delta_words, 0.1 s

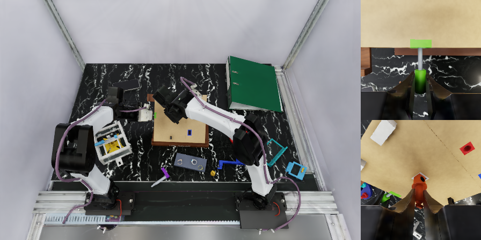R -40 823 518, 2 82 57, 70 39 -59, 11. L -168 871 546, 72 62 30, -4 46 -89, 15. Camera 968, -1 86 51, 100 1 0

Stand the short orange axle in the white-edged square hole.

R left 3 down 9 near 6 tipnear 2 close 11 L right 2 up 1 tipaway 0 close 15
